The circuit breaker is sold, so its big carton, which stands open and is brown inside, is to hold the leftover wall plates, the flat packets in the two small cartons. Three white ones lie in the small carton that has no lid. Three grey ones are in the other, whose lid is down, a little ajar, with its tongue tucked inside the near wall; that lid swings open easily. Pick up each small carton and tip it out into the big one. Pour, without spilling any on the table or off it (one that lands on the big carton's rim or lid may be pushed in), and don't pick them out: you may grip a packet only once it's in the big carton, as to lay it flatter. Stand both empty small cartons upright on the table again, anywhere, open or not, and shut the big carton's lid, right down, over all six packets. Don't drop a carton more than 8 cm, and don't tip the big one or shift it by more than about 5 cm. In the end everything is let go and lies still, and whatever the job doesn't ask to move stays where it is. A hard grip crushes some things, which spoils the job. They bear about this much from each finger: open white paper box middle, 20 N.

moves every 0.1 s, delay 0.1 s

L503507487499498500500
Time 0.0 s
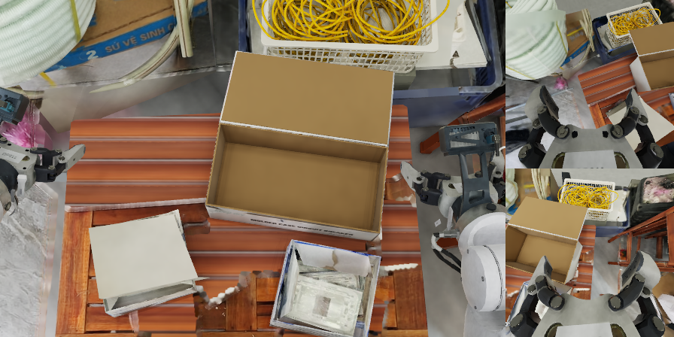C571 R573724331493557582600499510127e575721209 L425718341526556579594501467126e417706215

L506515475498497500500
L510524460496496499500
L511529452495495499500
L512531447495494499500
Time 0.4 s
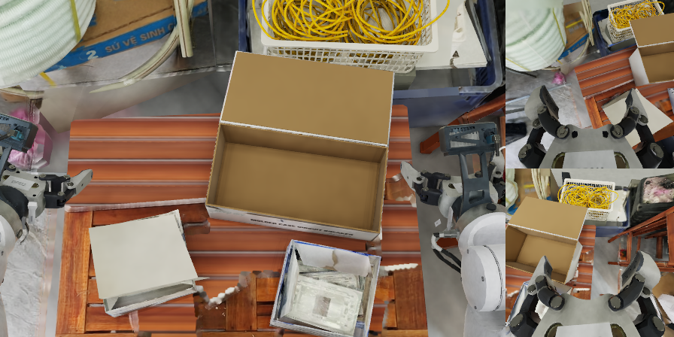C571 R573724331493557582600499510127e575721209 L427725329523558578596501471126e421706205

L512532445495494499500
L514532445494494499500
L515532445494493499500
L517531445494493500500
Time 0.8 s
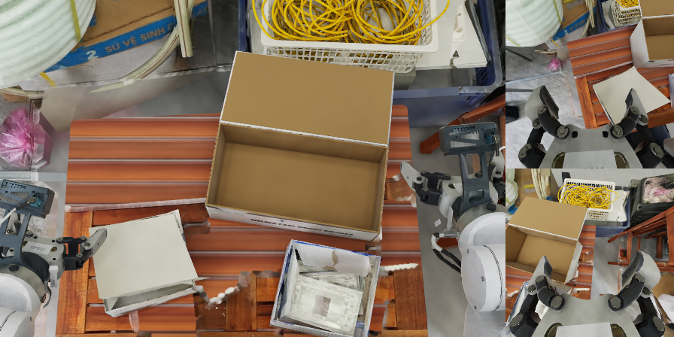C571 R573724331493557582600499510127e575721209 L431737309516563576598499480126e432700184

L518532445493492500500
L518529450493492500500
L517527454494493499500
L513521464495495499500
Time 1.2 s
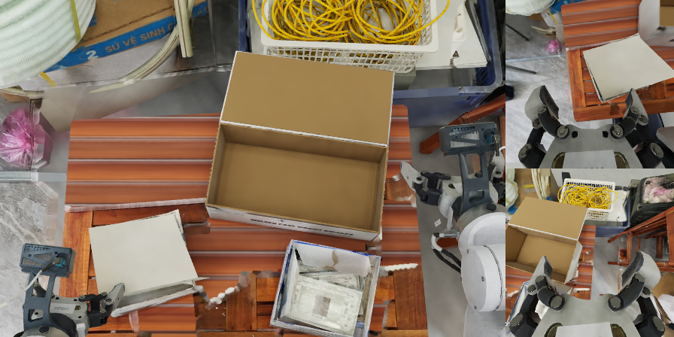C571 R573724331493557582600499510127e575721209 L435749289506569572600500491126e443688168

L509517472496496499500
L505508486
L503504494e497495497
Le495499499
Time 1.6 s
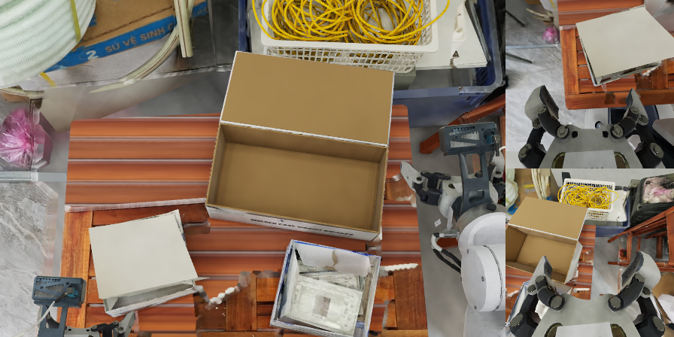C571 R573724331493557582600499510127e575721209 L438754279503572570600499496126e448680162

hold
hold
hold
L499506503
L498512506
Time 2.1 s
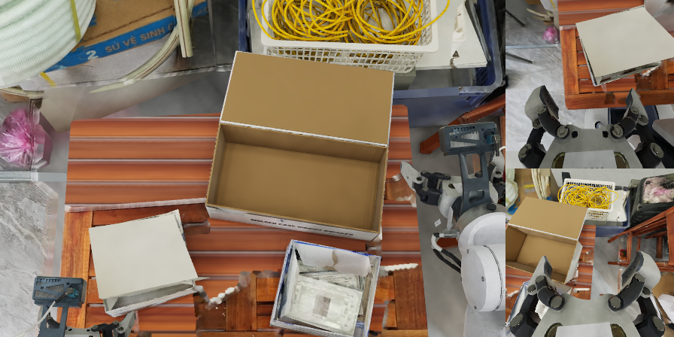C571 R573724331493557582600499510127e575721209 L438755280504572569600499496126e447682163

L495512514500499500500
L493509520
L492503523
L492499523
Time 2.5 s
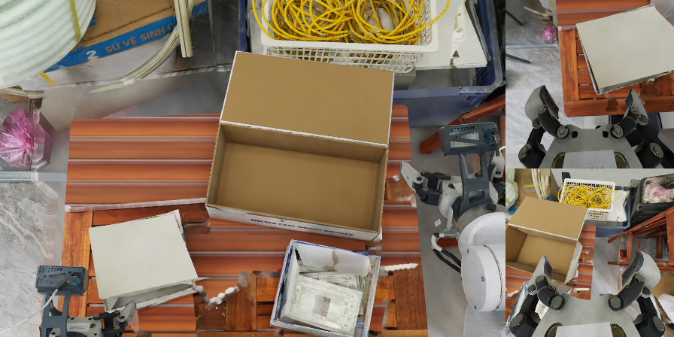C571 R573724331493557582600499510127e575721209 L437759285504572569600498497126e446687167

L493490519
L494482516
L494476513501499501500
L495474511
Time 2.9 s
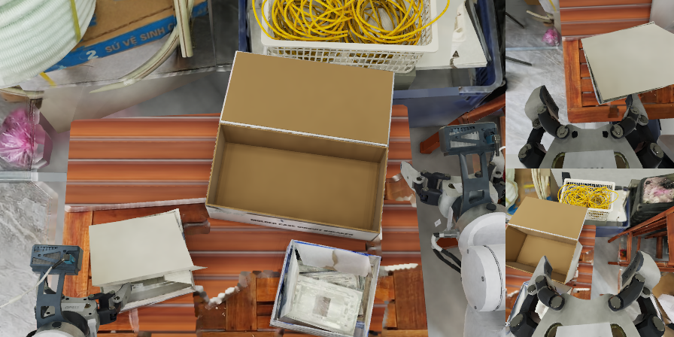C571 R573724331493557582600499510127e575721209 L435754292503573569600499497126e444692172

L494471514501498501500
L492468517501497501500
L489466527501497501500
L487466533501497500500e485526536
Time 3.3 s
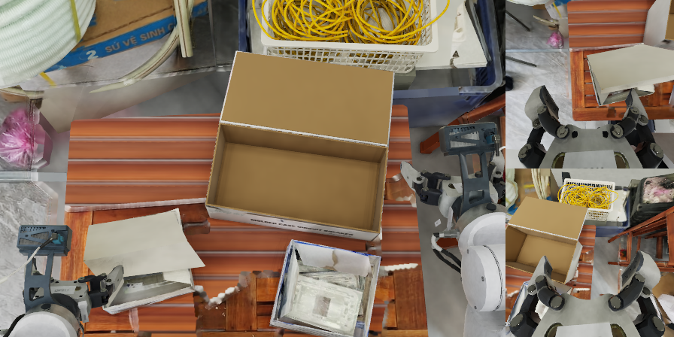C571 R573724331493557582600499510127e575721209 L433745296501573568600499500126e443696177

L484470541502497500500e481529545
L483476543501497501500
L482485545500497501500
L482492546501497501500
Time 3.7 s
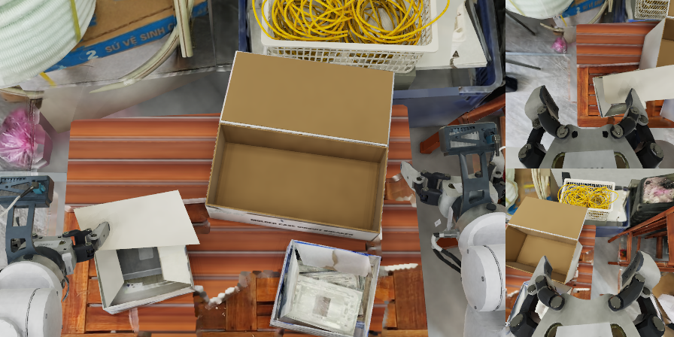C571 R573724331493557582600499510127e575721209 L428734313498573568600499504126e438707196

L482501545500497501500
L483508544499497500500
L486513538499497500500
L489516532e489501528
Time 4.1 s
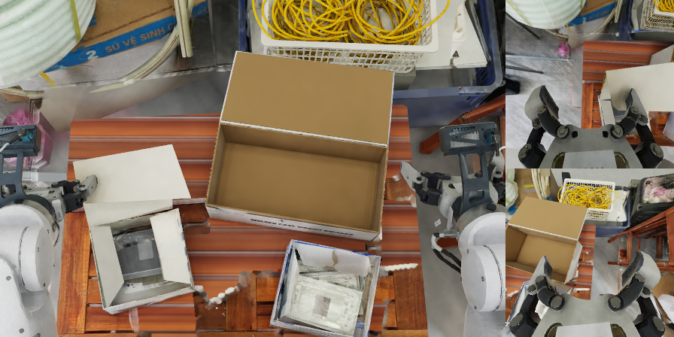C571 R573724331493557582600499510127e575721209 L423736329496574567600499507126e434711212

L492515523500498500500e490500519
L493514517
L497508509
L499502503
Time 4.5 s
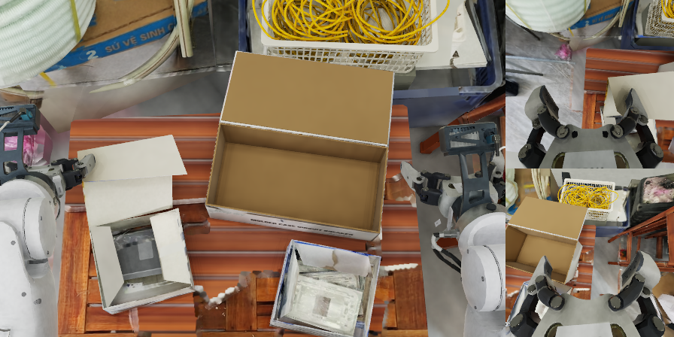C571 R573724331493557582600499510127e575721209 L420742337494574567600499510126e432711220

hold
hold
L502487498
L504474496502500502500
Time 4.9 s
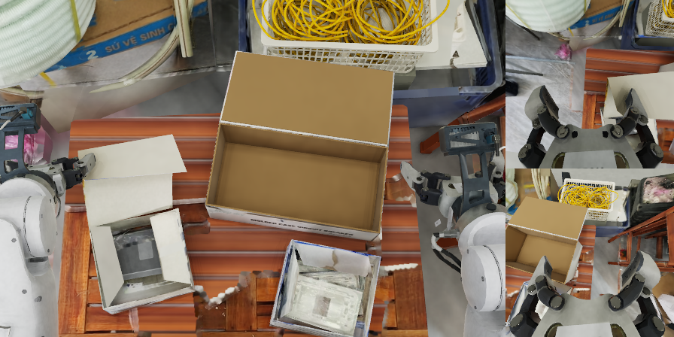C571 R573724331493557582600499510127e575721209 L420741337494574567600499510126e432711219

L513465488506500505500
L522465478507501507500
L529485465507502506469
L529503458507502504469
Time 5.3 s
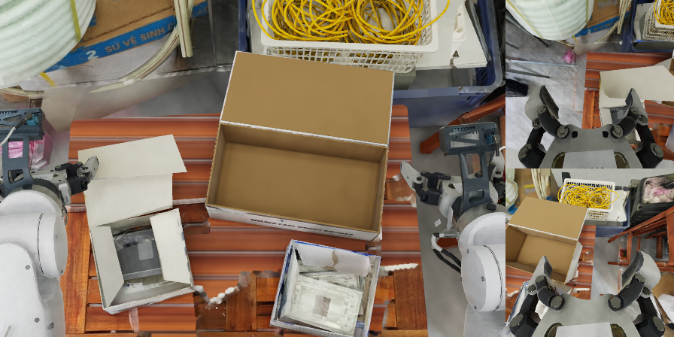C571 R573724331493557582600499510127e575721209 L425729331489567573599506510122e434710212

L523525453504503500460
L517533454502503498472
L511537452500502496464
L512536451499503495476
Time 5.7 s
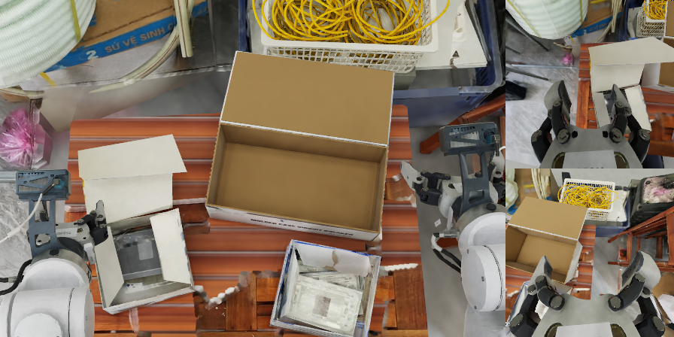C571 R573724331493557582600499510127e575721209 L434738313493561579600504506066e438701186

L510530455500502496478
L508525459500501497488
L509517467500501498493
L508511473
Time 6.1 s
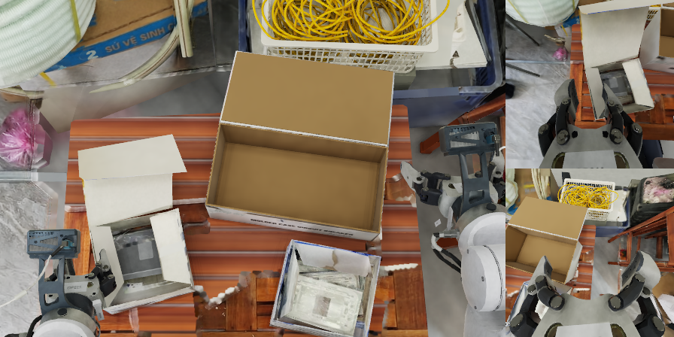C571 R573724331493557582600499510127e575721209 L437747298497560580600500503044e440691171

L505505486
L502502495
hold
hold
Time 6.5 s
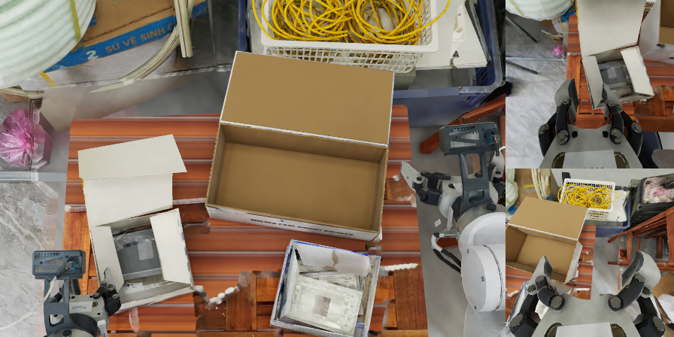C571 R573724331493557582600499510127e575721209 L438749294498561580600500503044e441687167

L500510501
L499520502
L499529502
L499531502
L499527501500501500487
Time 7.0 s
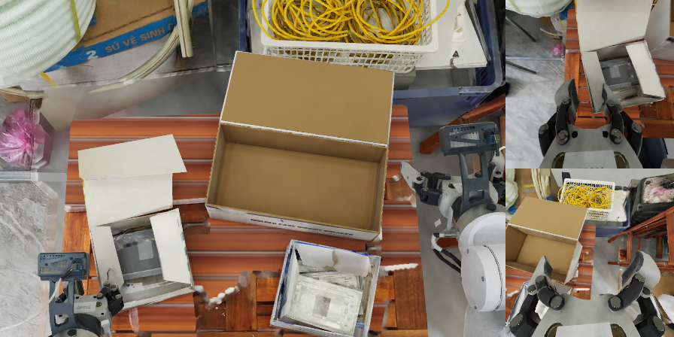C571 R573724331493557582600499510127e575721209 L438758295498560580600500503044e441690169

L500522500500501500487
L500513500500500500471
L500508500500500500478
L499503500500500500477
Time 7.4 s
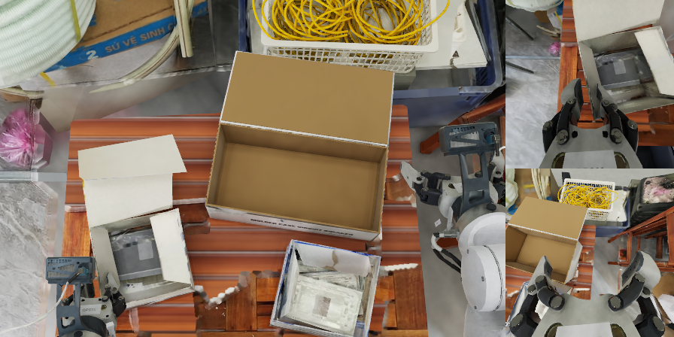C571 R573724331493557582600499510127e575721209 L438764295498560580600500503019e441691171

L500501500500500500488
hold
hold
hold
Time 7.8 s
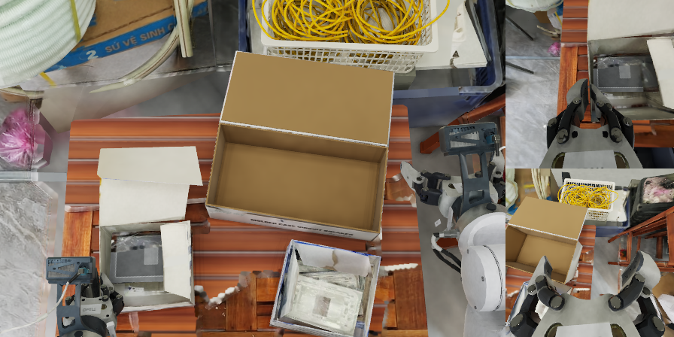C571 R573724331493557582600499510127e575721209 L437764295498560580600500503002e441691171

hold
L500495500
L500489500
L499473508500503501499
L499461516500505503499
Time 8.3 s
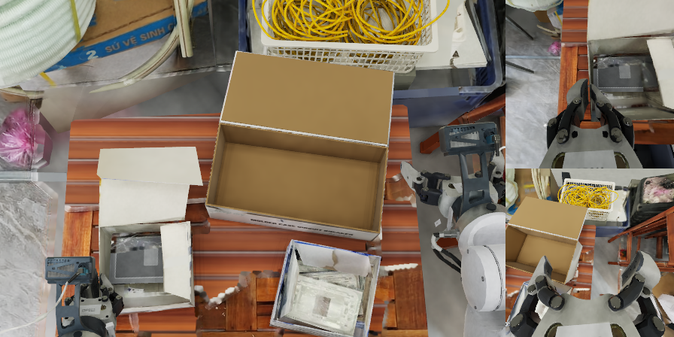C571 R573724331493557582600499510127e575721209 L438761295499562579600500501002e438692172

L489451529502511504499
L482449538503517504499
L470449543503520506499
L468451544503521505499
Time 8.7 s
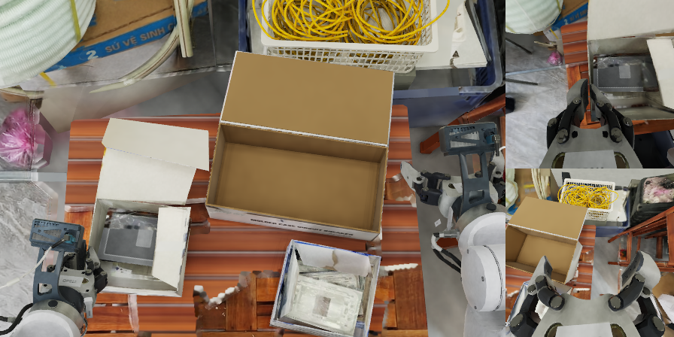C571 R573724331493557582600499510127e575721209 L435746304512562578598502483002e429694177

L480451547505517509499
L493452549506513514499
L517455547507510515499
L529456545509507517499
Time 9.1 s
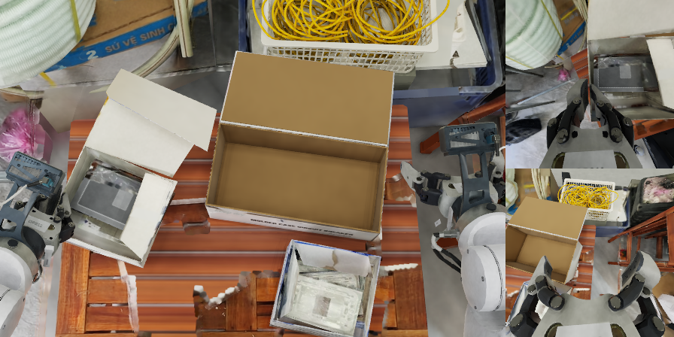C571 R573724331493557582600499510127e575721209 L431727324519561577590521461002e413700198

L541459540509505517499
L546461538509503517499
L551463535509502518499
L554463533510502518499
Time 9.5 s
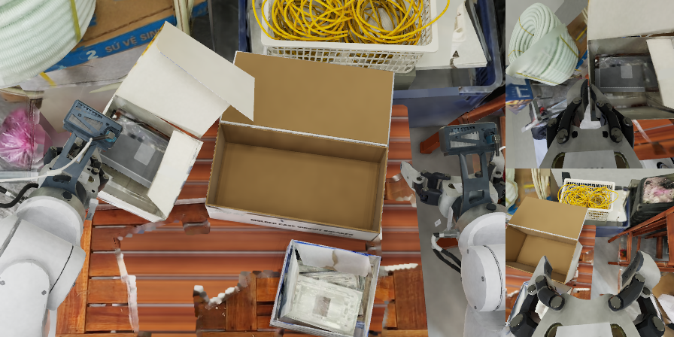C571 R573724331493557582600499510127e575721209 L443715337507556583581545463002e413704216

L557466530510502519499
L558469528509501520499
L554474521508501519499
L549477516508501517499
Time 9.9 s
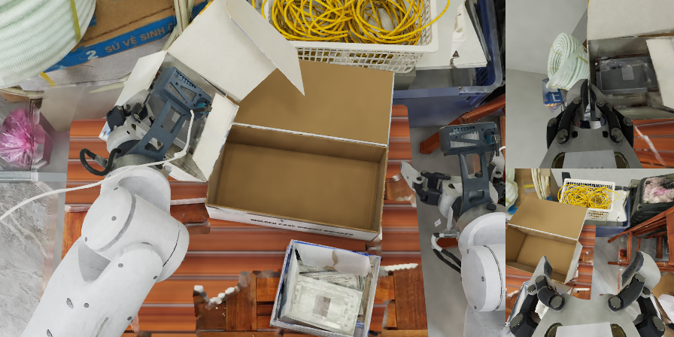C571 R573724331493557582600499510127e575721209 L464702348490543590562573472002e424707238

L535484510506501514499e532503518
L526489506504501510499e530505506
L512496502502500504499
L505499500
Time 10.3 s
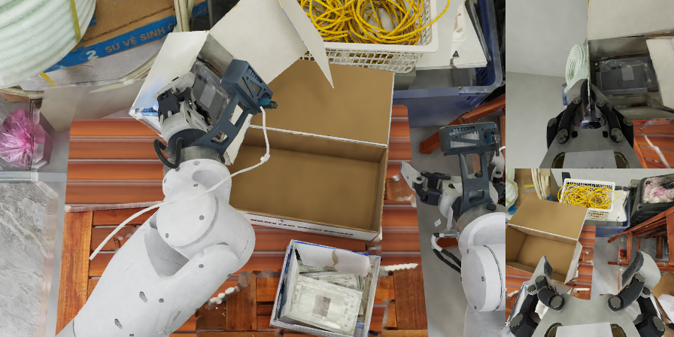C571 R573724331493557582600499510127e575721209 L474698351485535593550583476002e433708245

L499498500
L499498500
L499498501
L500497501
L500498500
L499498500
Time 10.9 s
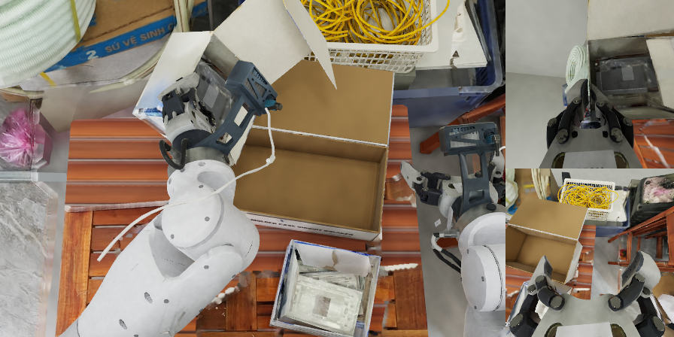C571 R573724331493557582600499510127e575721209 L474698351485535593550583477002e434708245

hold
hold
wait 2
L503493495502500506499
L506486489504500512499
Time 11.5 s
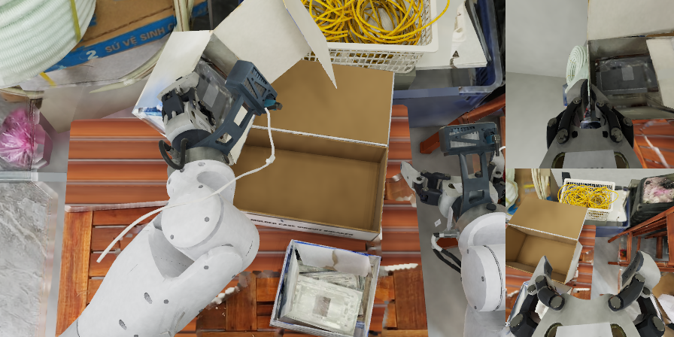C571 R573724331493557582600499510127e575721209 L474697351484533593549584478002e434708244

L515486484506501518499e511504492
L519488482508501521499e514506488
L526506481506501520499
L528517484506501521499
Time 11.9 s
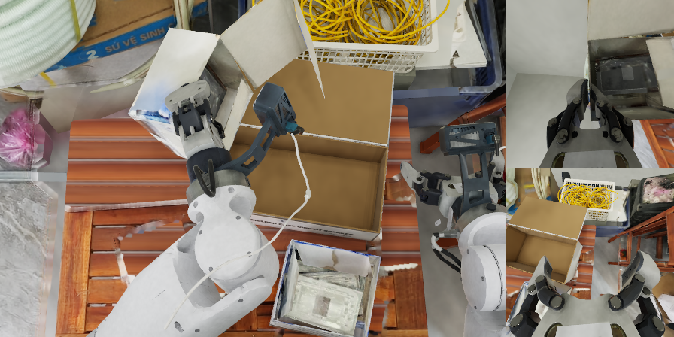C571 R573724331493557582600499510127e575721209 L478690344476515596523597490002e437709242

L527518488505501520499
L524512491505501518499e510503494
L521505493505501514499e512503495
L519506493503501512499
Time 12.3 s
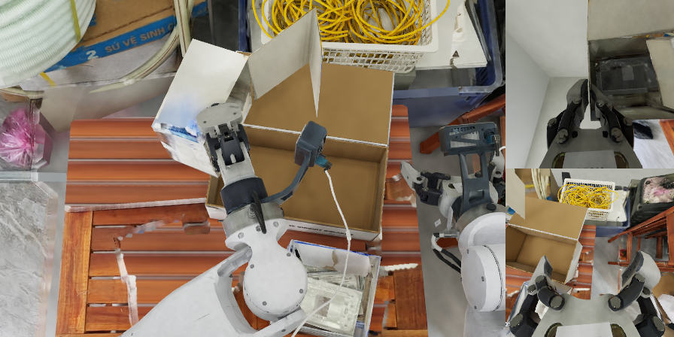C571 R573724331493557582600499510127e575721209 L486694340474501597500600499002e438709242

L517502493504500512499
L517500494504500512499
L518501495503501512499
L518502496503501512499
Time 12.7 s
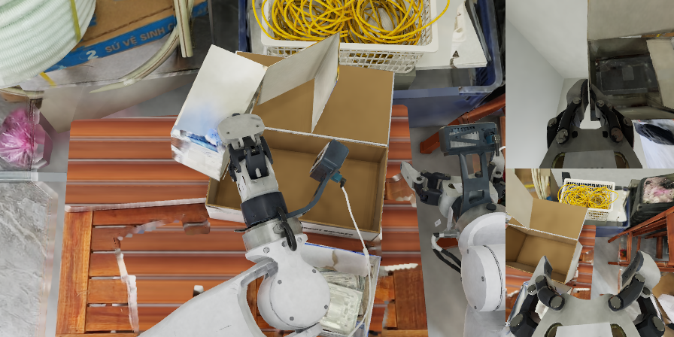C571 R573724331493557582600499510127e575721209 L491694338475492596484599504002e441709243

L518502496503500512499
L518502496503500512499e503495516
L516503496502501511499e501494517
L516502497503501511499
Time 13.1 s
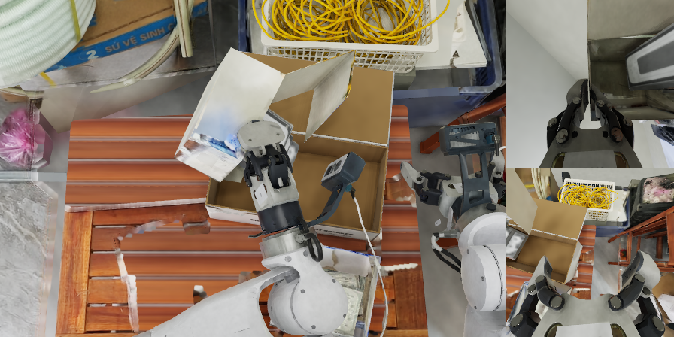C571 R573724331493557582600499510127e575721209 L498694336478482596466594510002e443708247

L512504497502501509499
L510503497501501507499
L505502498500500503499
L502502499
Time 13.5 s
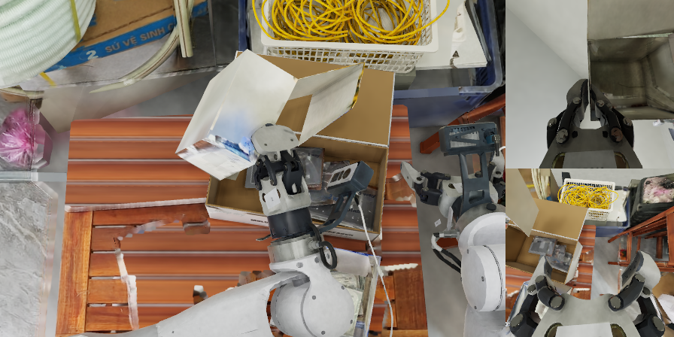C571 R573724331493557582600499510127e575721209 L501695335480478596458590512002e443707249

hold
hold
hold
hold
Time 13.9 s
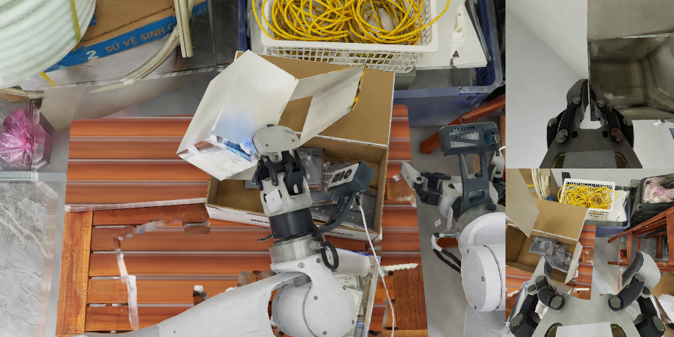C571 R573724331493557582600499510127e575721209 L501695335480478595458590512002e443707249

hold
L492498502499500493499
L483496504497500486499
L471493508495499478499
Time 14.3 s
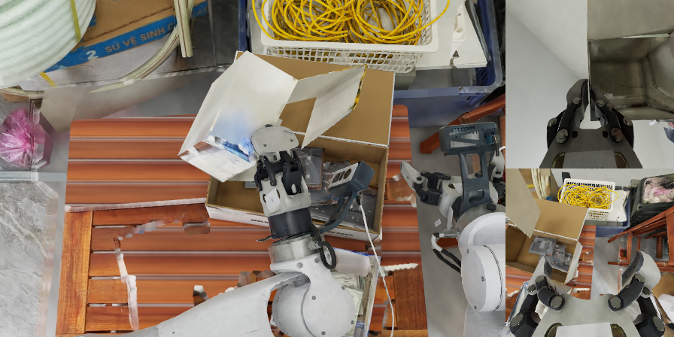C571 R573724331493557582600499510127e575721209 L500695335479481596464593510002e443708248

L464493510493499473499
L462493513492499472499
L463495516491499472499
L467500519491499472499
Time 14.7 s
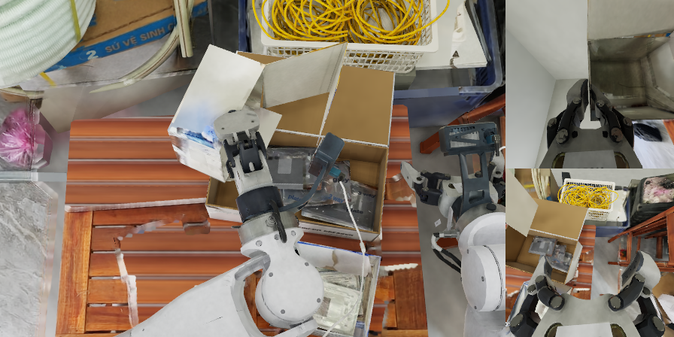C571 R573724331493557582600499510127e575721209 L488695340476503597499600497002e439709244

L470503522491499472499e514507478
L468509521491498472499e518508475
L463517518489497471499
L452521511490498473499
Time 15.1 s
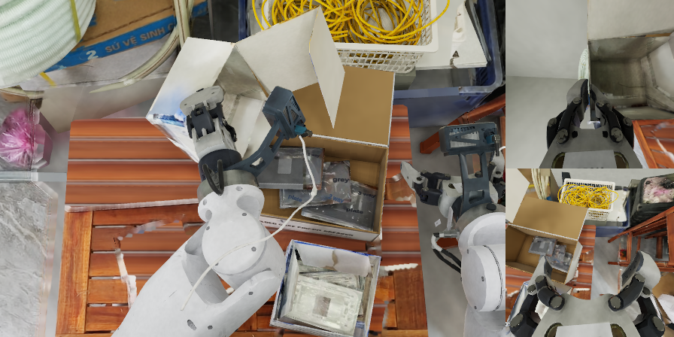C571 R573724331493557582600499510127e575721209 L478701349484531594542588478002e440711236

L443521504491498474499
L435523496492498477499
L435522491493498479499
R495505490500501501500 L435524488493498481499
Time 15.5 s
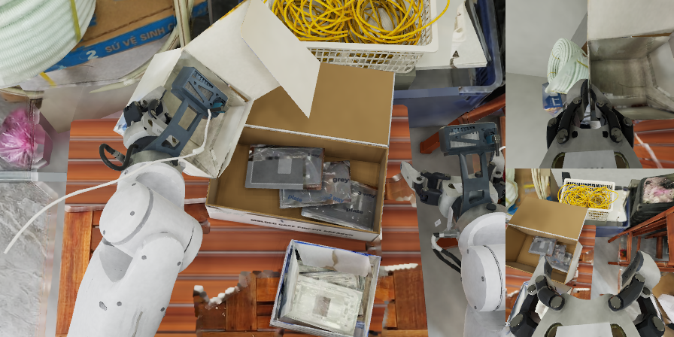C571 R573724331493557582600499510127e574721207 L458711349499547588569564467002e436712227

R490510479500501502500 L436526487493498482499
R482518467501501504483 L438531486493497482499
R479522460502502504483 L441535486492497481499
R476528455502502504470 L453546490491497480499
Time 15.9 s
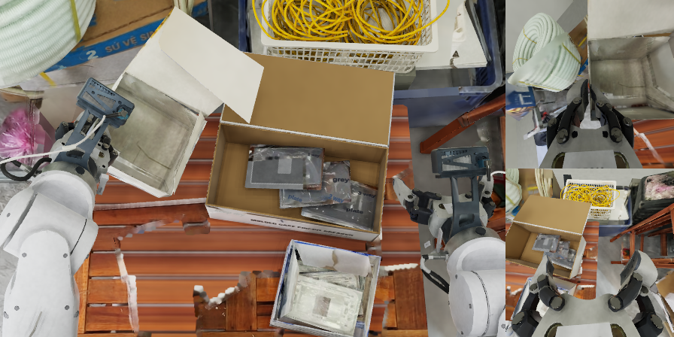C571 R568728323493554584600501507117e571719197 L440722345512555583582541461002e430711219

R475529454502502505479 L461553494492496480499
R476532453499502505469 L477561497492496481499
R477532453497502505479 L485563500493496483499
R478527452495502505466 L491556500495498487499
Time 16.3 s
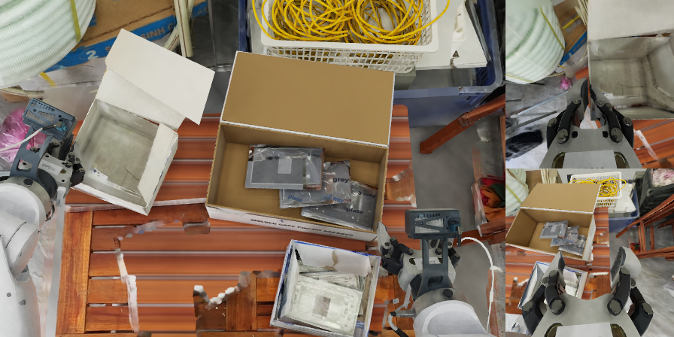C571 R559738307493550586600507504080e565709175 L429743343524560577591512461002e429711218

R479523450492502505476 L490550498496498491499
R482514454491502505478 L491536499498499495499
R485508459492502505489 L494525499
R489505469494502503494 L497514501
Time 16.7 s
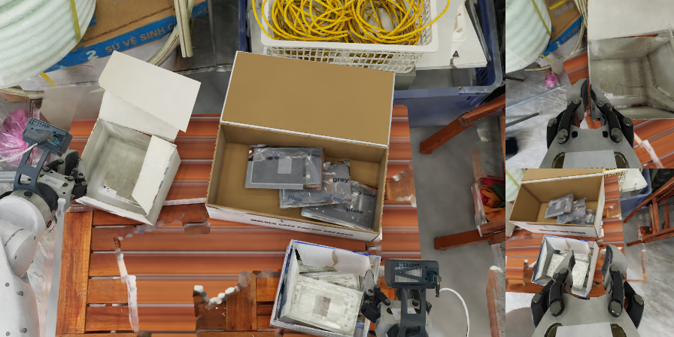C571 R551746289492557581599514500047e562697161 L427761342530560574593500463002e428711220

R491506475496501502500 L500509501
R495503487 L500503501e493498500
R498502495 L499500501e493498500
hold
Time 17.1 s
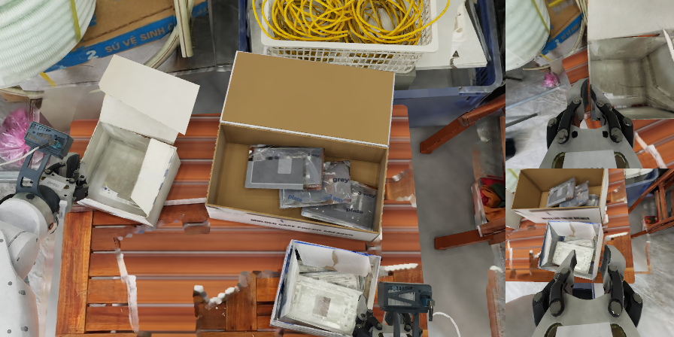C571 R548748281491561579599517498044e561690156 L427764343530560574593500463002e427710220

hold
hold
R500502499497500501500 L500499500500500500520
R500505497495500501500 L500499500500500500520
R502511498494500501500 L499498500500500500529
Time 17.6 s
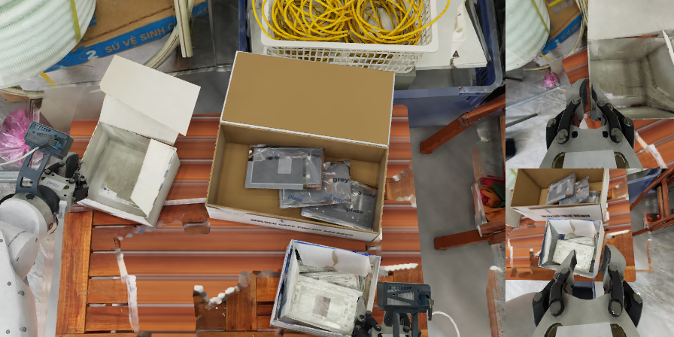C571 R548749281490563577598517498044e561691156 L427764343530560574593500462012e426710220

R502517498493500501500 L499497500500500500516
R502522499495499501500 L499487498500500500509
R502523500497499501500 L498477496
R502521499498500500487 L496466495500501500500
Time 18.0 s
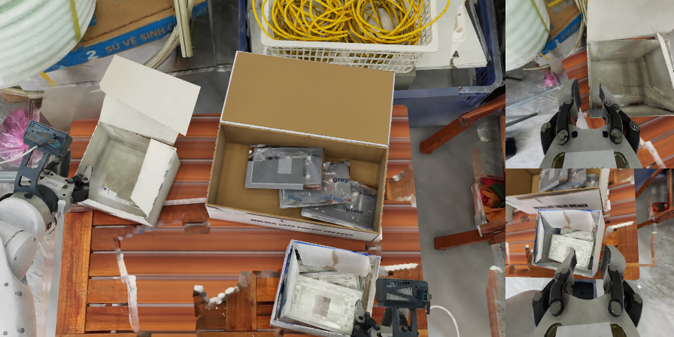C571 R548757280488569571598520497044e561694159 L426759342530560574593499462034e426710220

R502516500499500499487 L496460494500502500500
R501510500500500500471 L495456494501508500500
R501505501500500500478 L494456493501513500500e465488500
R500502501500500500482 L492461495499510503500e461485502
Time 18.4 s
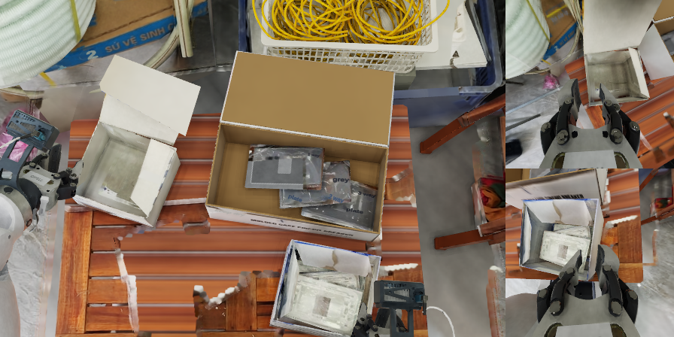C571 R548761279488570571598520497018e561695160 L427745339538560570589497455034e422709219

R500501501500500500493 L495468496497508505500
L501476497497507503500
R501500500 L499479499499505502500
L499489500500503501500e485491501
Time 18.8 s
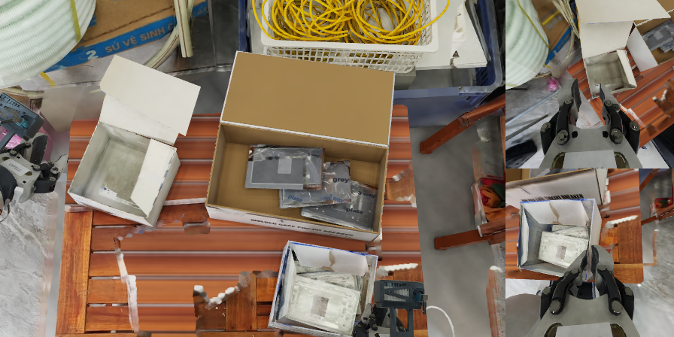C571 R548761280488570571598520497005e561696160 L425734337543564564584498445034e411704221

L499495501e489494499
R500500500500500500506
hold
hold
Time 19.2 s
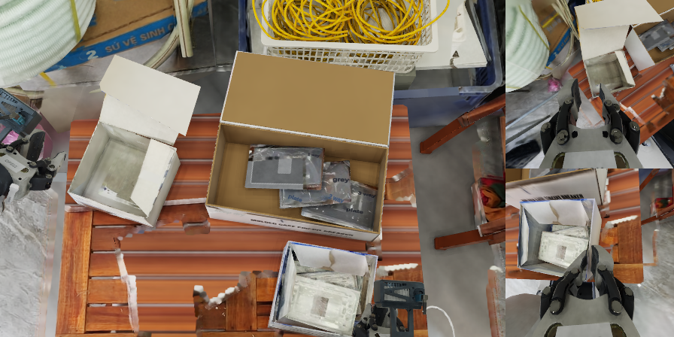C571 R548761280488570571598520497005e561695160 L425732337544564563583499444034e408702221

hold
R504498497500500497504
R507495493500500493500
R510486490503500489500
R511479490506499487500
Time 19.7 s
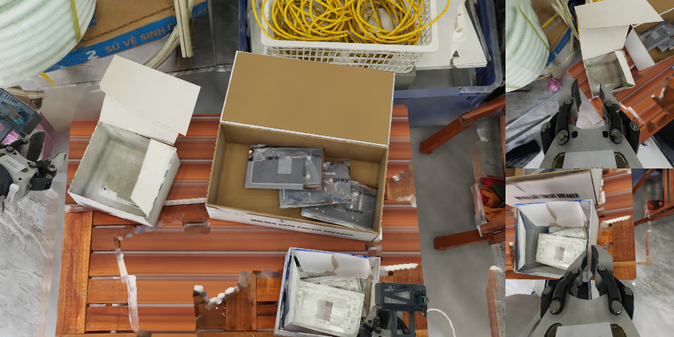C571 R551760278494570571599512497004e561693158 L425732337544564563583499444034e408702221

R508471497514498489500
R505465504520498491500
R496462517517494494500
R486459529513491497500
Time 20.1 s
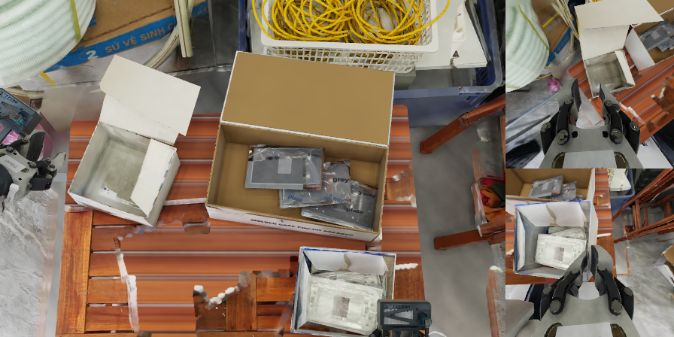C571 R554748279502555583600496500004e565687154 L425732337544564563583499444034e408702221

R475461544509487498500
R467469549505485498500
R477466556505489493500
R490461559507494489500
